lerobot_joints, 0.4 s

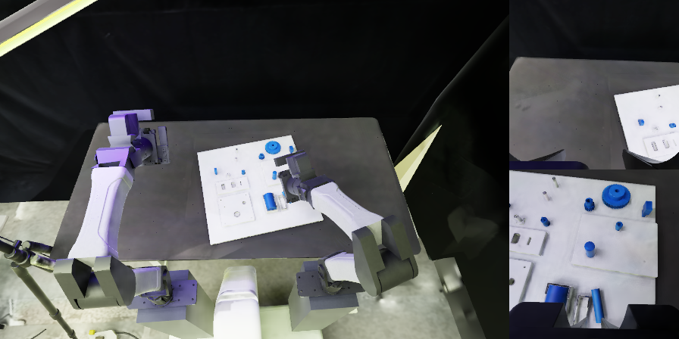R joints 18 71 39 -21 0 1, 271 -159 61, 57 19 -80, 29 -96 -2, 18. L joints 0 72 73 -42 1 0, 337 248 233, 75 -1 -66, -1 -100 0, 73. Camera -196 -26 926, 56 -2 -83, -6 -100 -2
{"right_j1.pos": 18.0, "right_j2.pos": 71.0, "right_j3.pos": 38.8, "right_j4.pos": -20.6, "right_j5.pos": -0.1, "right_j6.pos": 1.3, "right_grip.pos": 24, "left_j1.pos": 0.1, "left_j2.pos": 72.1, "left_j3.pos": 73.0, "left_j4.pos": -42.2, "left_j5.pos": 0.6, "left_j6.pos": 0.2, "left_grip.pos": 99}

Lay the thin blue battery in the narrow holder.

{"right_j1.pos": 12.2, "right_j2.pos": 68.5, "right_j3.pos": 34.3, "right_j4.pos": -16.7, "right_j5.pos": -8.7, "right_j6.pos": -10.4, "right_grip.pos": 35, "left_j1.pos": 0.1, "left_j2.pos": 72.1, "left_j3.pos": 73.0, "left_j4.pos": -42.1, "left_j5.pos": 0.6, "left_j6.pos": 0.2, "left_grip.pos": 99}
